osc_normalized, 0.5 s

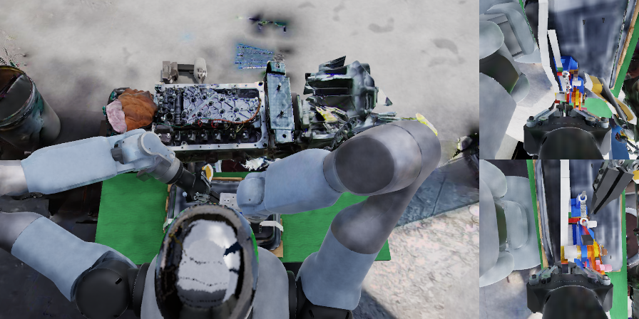R 212 -85 649, 0 -4 -100, 100 -3 0, 15. L 255 18 705, -23 -69 -68, 97 -14 -19, 5. Camera -28 -38 1726, 38 1 -92, 6 -100 1

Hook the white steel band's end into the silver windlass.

[0.034, 0.003, 0.001, 0.000, -0.001, 0.036, 1.00, 0.000, 0.000, 0.000, 0.000, 0.000, 0.000, 0.91]
